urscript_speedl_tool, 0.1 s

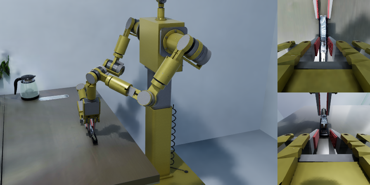R -302 855 1755, 27 40 -87, -96 0 -30, 28. L -274 823 1669, -9 95 29, 96 0 29, 21. Base. Camera 872, 0 34 94, 100 0 0

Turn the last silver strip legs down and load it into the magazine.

speedl(in_tool([0.000, 0.000, 0.000, 0.00, 0.00, 0.00]), a=5) # right
rq_move(204) # right
speedl(in_tool([0.020, -0.001, -0.035, -0.01, -0.07, 0.01]), a=5) # left
rq_move(190) # left
set_base([0.000, 0.000, 0.00])
